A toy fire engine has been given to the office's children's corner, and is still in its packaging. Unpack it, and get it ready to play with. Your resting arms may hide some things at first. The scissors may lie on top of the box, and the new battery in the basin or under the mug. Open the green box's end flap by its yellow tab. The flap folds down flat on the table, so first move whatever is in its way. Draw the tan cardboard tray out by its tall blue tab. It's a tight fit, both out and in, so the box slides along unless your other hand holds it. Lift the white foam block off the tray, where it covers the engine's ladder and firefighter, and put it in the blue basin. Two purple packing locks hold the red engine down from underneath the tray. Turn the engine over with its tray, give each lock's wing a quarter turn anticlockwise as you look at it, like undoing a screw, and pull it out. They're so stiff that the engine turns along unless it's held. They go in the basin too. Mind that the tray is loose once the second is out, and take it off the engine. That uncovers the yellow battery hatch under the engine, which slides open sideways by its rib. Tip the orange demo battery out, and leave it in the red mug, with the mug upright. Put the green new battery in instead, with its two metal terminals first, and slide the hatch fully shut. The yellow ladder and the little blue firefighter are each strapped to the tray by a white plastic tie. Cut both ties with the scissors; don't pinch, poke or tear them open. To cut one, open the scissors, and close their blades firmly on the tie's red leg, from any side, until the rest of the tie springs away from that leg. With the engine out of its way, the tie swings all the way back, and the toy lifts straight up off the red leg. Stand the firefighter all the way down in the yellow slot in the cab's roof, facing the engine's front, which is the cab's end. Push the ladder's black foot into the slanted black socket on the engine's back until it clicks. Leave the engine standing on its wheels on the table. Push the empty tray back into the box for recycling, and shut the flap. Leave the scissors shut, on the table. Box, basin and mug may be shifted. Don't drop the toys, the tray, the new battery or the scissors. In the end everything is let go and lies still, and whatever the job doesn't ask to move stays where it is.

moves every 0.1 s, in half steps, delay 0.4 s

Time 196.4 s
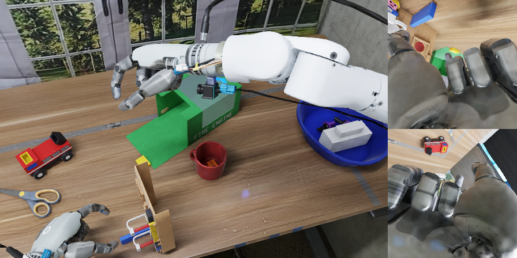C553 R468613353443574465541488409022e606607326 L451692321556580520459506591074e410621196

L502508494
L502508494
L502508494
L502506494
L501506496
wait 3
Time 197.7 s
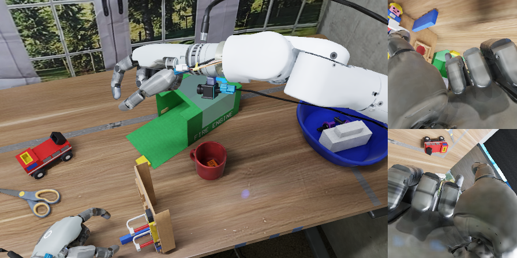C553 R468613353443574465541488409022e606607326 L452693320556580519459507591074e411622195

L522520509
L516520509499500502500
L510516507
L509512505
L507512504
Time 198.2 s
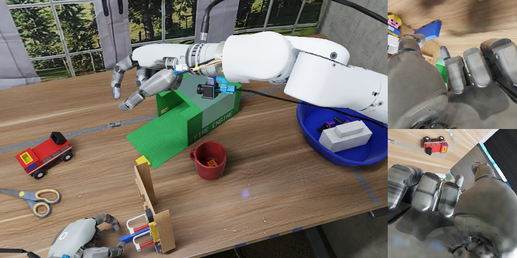C553 R468613353443574465541488409022e606607326 L457700321553583519459504591033e413627197

L505514504
L507512504
L507512504
L505508504
hold
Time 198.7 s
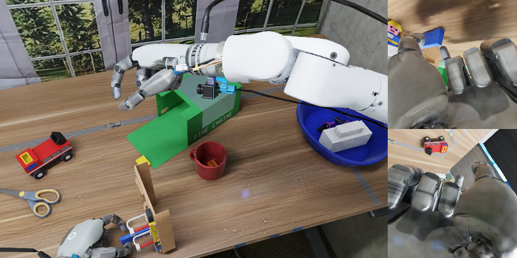C553 R468613353443574465541488409022e606607326 L460704323552583519459504591033e415630198

hold
hold
hold
L498498501500500500466
L498498499500500500466
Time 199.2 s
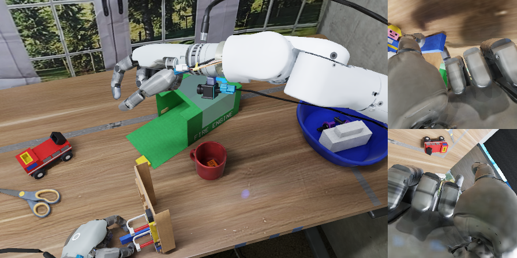C553 R468613353443574465541488409022e606607326 L461706323552583519459505591033e416632199

L498500499500500500492
L498500499500500500495
L498500499500500500495
L500500500500500500495
hold
hold
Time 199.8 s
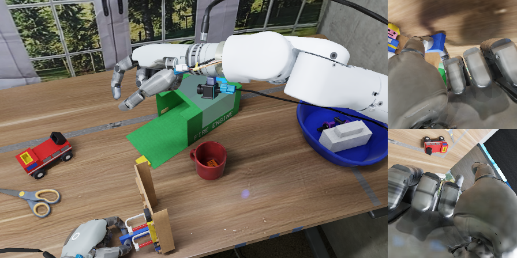C553 R468613353443574465541488409022e606607326 L461706323552583519459504591008e415632199

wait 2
L498484501
L497470503499502502495
L478466525499504510495
L459470544499504518495
L456472547501502517495
L458470550501504517495
L453476551499506518495
L453476552501504519495
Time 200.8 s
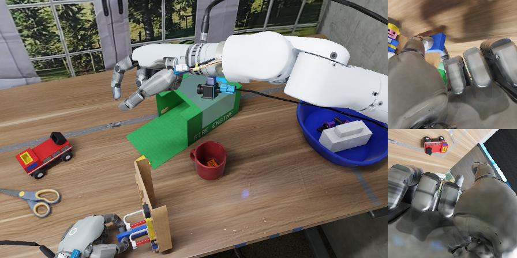C553 R468613353443574465541488409022e606607326 L458704325549586516460505592008e413630200

L453476552500504521495
L453478552497504522495
L458478548498504520495
L464474550497504524495
L468472551495506532495
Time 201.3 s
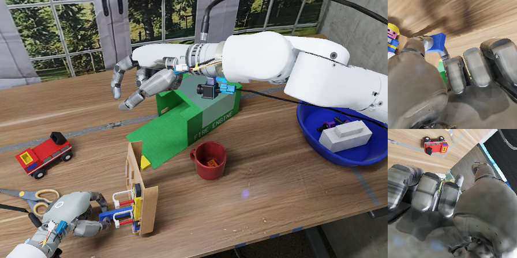C553 R468613353443574465541488409022e606607326 L447699336535593513463501593008e409628208

L472460556497508537495
L478456558497510539495
L483460555495510538495
L487458557495508536495
L490460553497508537495
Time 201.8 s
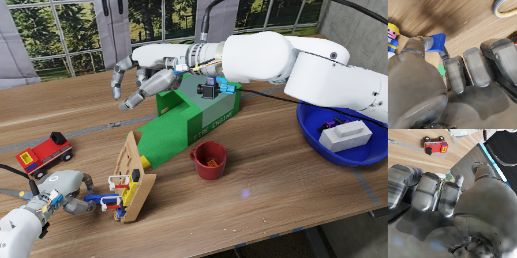C553 R468613353443574465541488409022e606607326 L436696346512599506467498594008e406627219

L493462550497510539495
L506470542495510538495
L514474538493510536495
L522482532493510536495
L522484530495508538495
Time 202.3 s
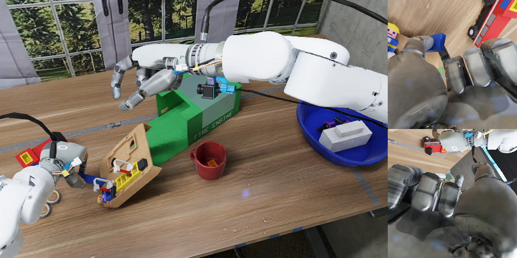C553 R468613353443574465541488409022e606607326 L429689358477597500475494597008e405628234

L525486527493508538495
L528488525493510538495
L528490523493510538495
L530496519493510538495
L522500511496506522495
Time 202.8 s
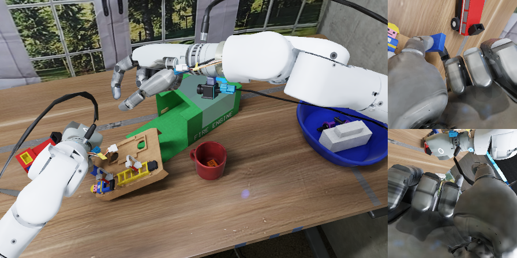C553 R468613353443574465541488409022e606607326 L432685365442582496485494599008e410631251

L519502508495504515495
L513502506497502518495
L521504506497504518495
L520506504497504516495e513498525
L510502503499504510495e505494516
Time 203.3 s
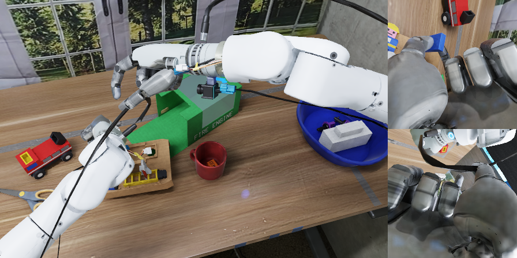C553 R468613353443574465541488409022e606607326 L436685368424565496491496600008e416633262

L505504504
L501508504
L501510502499500502495
L502508499
L503506497
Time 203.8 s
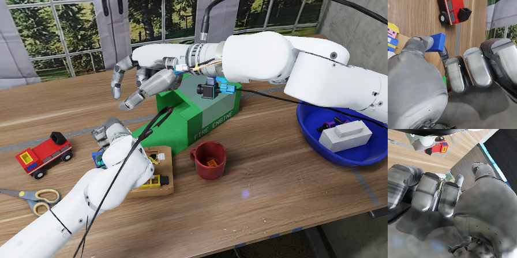C553 R468613353443574465541488409022e606607326 L439686369417555497494497600008e419633266

L501504496
L501504496
L501504498
L501504498
L501504498
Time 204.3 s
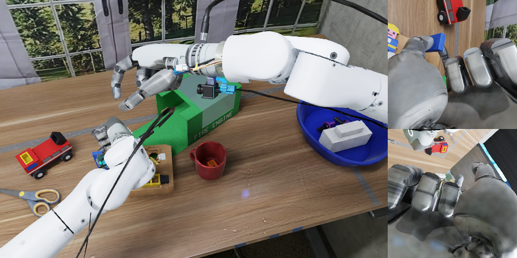C553 R468613353443574465541488409022e606607326 L439687370416555497494497600008e420634267

L501504498
L501504498
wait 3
L502500499500500500519
L502500499500500500519
L502488499500500500512
L500474500
L499444504
L496422507
L474432504513494491500
L452456498520488483500
L432486483522482477500
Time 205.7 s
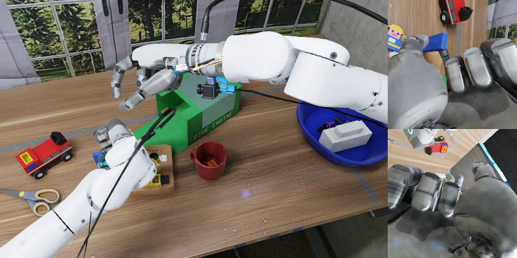C553 R468613353443574465541488409022e606607326 L440686368416555496495499600021e419633266

L431500479524480476500
L434504476524478476500
L442506476523476473500
L451506477521474473500
L454506478520474475500
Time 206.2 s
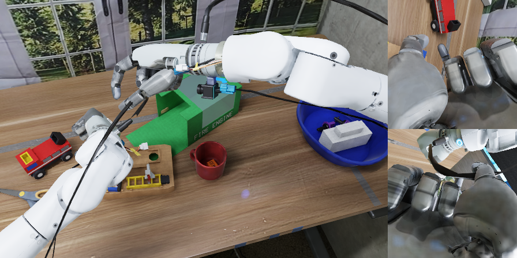C553 R468613353443574465541488409022e606607326 L431677367424565497486488598021e413630259

L465508479520474477500
L469510478518472476500
L478512477518472476500
L482510478518470476500
L490512478518470476500
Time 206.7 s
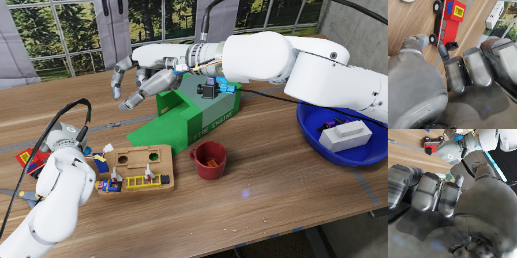C553 R468613353443574465541488409022e606607326 L419679362441581497462476589021e409632245

L491510481518470476500
L496512480517470478500
L496512478517468478500
L499516477515468477500
L497516474515468479500
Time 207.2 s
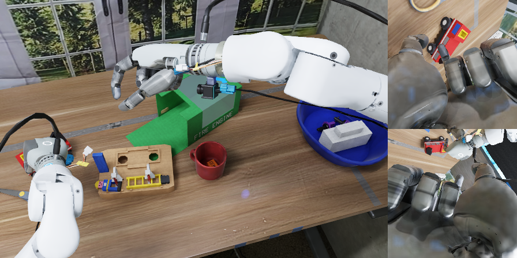C553 R468613353443574465541488409022e606607326 L415683357460592497436475573021e413638239

L497516474515468479500
L497516474515468477500
L492516472517466478500
L486514471517466480500e572546470
L479516466517468478500e577546459
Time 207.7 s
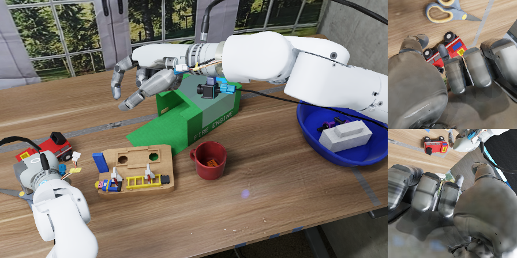C553 R468613353443574465541488409022e606607326 L415687352478598502416480550021e421646236

L470520462515472477500
L469510470510480486500
L474500482509486490500e546518474
L477498487509490490500e551520476
L472500481507490492500
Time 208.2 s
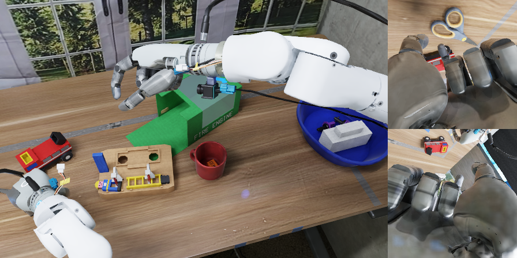C553 R468613353443574465541488409022e606607326 L414692346495599512403493525021e435655231

L472498483506490494500
L478496489506492495500e535510490
L480496490506492495500e541512489
L479500485506492494500
L477498487506492495500
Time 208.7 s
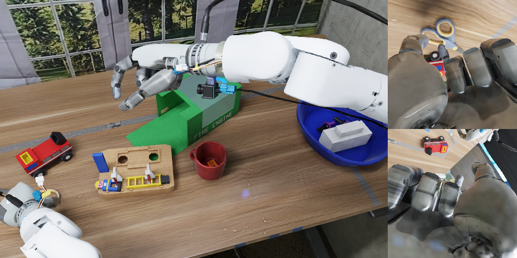C553 R468613353443574465541488409022e606607326 L408694341503598518401501514021e444659225

L484496491502494499500
L491494495
L492494498
L494494498
L494494498e508502500
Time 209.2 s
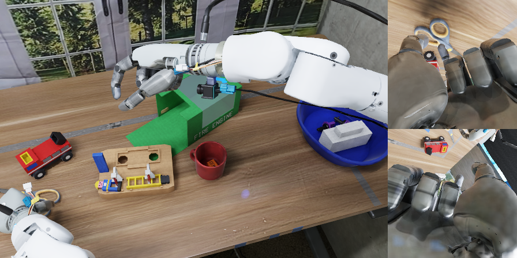C553 R468613353443574465541488409022e606607326 L406694340506597522401504511021e449660223

L492494498
L492496498
L491496495
L493496496
L493496496
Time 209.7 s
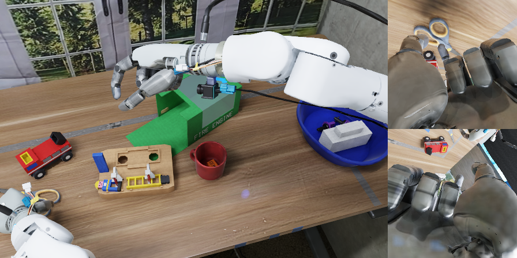C553 R468613353443574465541488409022e606607326 L406694340506597522401504510021e449660223

L492496498
L492496498
L494496498
L496496499
L496496499
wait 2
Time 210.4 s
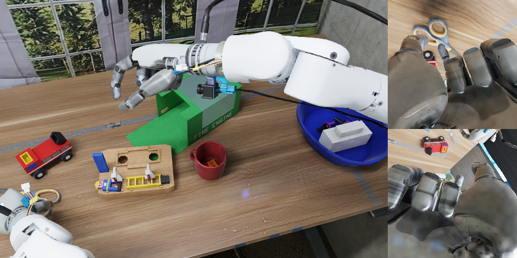C553 R468613353443574465541488409022e606607326 L405694339506597522401504510021e450660223

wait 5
L501526504500500500496
L501546509
L505556506498498499500
L502534501
L503528503
L502528507
L503530505e519504506
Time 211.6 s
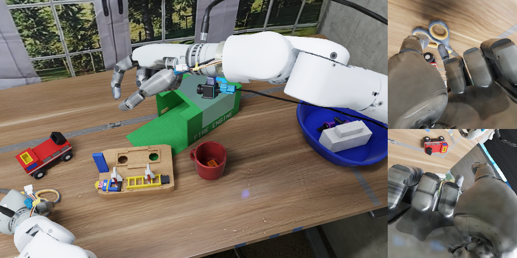C553 R468613353443574465541488409022e606607326 L405698341506597523400504509020e452661223

L501522504e517502507
L499514502
L500516500
L499516502
L501516502
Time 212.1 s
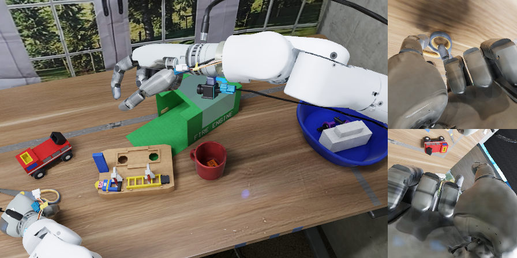C553 R468613353443574465541488409022e606607326 L406705342506597523400504509020e455662224

L501514502
L501514502
L501510502
L499504502
hold
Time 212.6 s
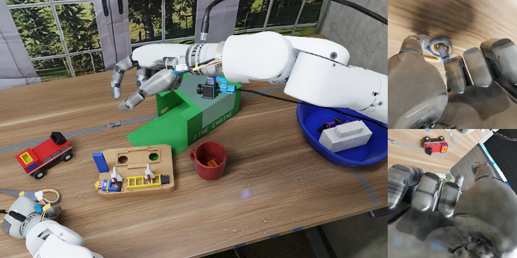C553 R468613353443574465541488409022e606607326 L406708342505597523400504508020e457662224

hold
L499502502500500500482
L499502502500500500482
hold
hold
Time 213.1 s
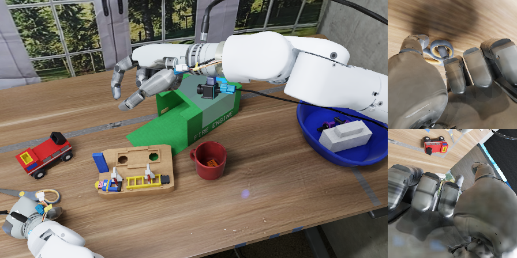C553 R468613353443574465541488409022e606607326 L406709342505597523400504508020e457662225

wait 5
R505524483501498498500 L501486498
R509548465501496498500 L501470498
R511566451499494498500 L500458500
R506546466 L500466506
R507544469500496500500 L511466499501508502498
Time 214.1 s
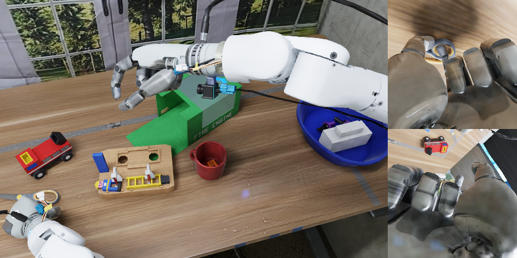C553 R468614352443574465541489409022e607608325 L406709342506597522400504508006e457662225

R509552465502494501500 L521462487499514502498
R511570451499492498500 L522454482501518502498
R507546464 L516472488502512501498
R508544467 L518472482500514500498
R509550463500496500500 L528466475500522500498
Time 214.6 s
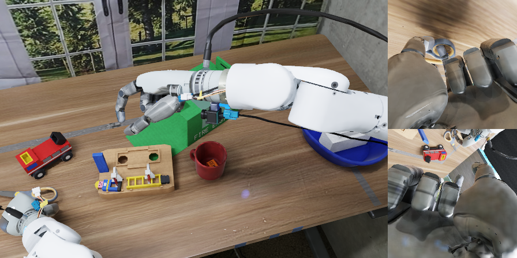C553 R470624345444575464544490411022e611611321 L407702341507597522401505511006e455661223

R511568449499492498500 L532456472501526502498
R509546465 L517472478499516502498
R508546467498496499500 L518472481499516502498
R509552463500496500500 L527466479500522500498
R511568449497494497500 L532458476499526502498
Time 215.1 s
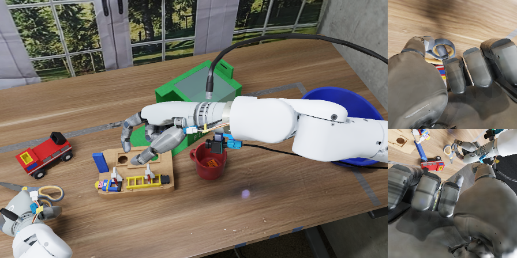C553 R472637336446575462547490413022e615615316 L414695337511597521404505527006e449659214

R507544464 L516472482501514502498
R509544465498494499500 L517474484501516502498
R510552461 L529472482500522500498
R513570452499494498500 L530462478499526502498
R509546465 L515472486499514502498
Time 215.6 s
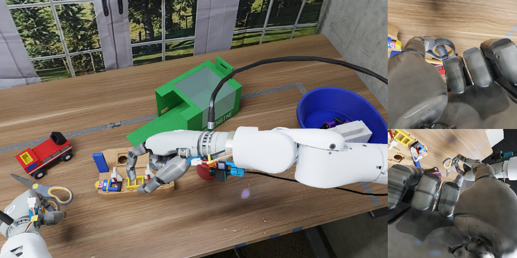C553 R474649328448576460551489414023e619618311 L420688333514597518410505543006e444655205

R505520483 L522470484499520504498
R502504499 L542462479498532501498
L546454474498540501498
L541454477499538502498
L536460479499538504498
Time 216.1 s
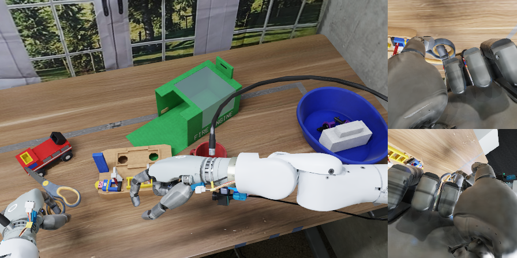C553 R475659320450576458554490417023e621621307 L427682329518597514418506557006e440651198

L537466480499538502498
L534470483498538501498
L532478483498538501498
L531480488499538502498
L530484490499538502498
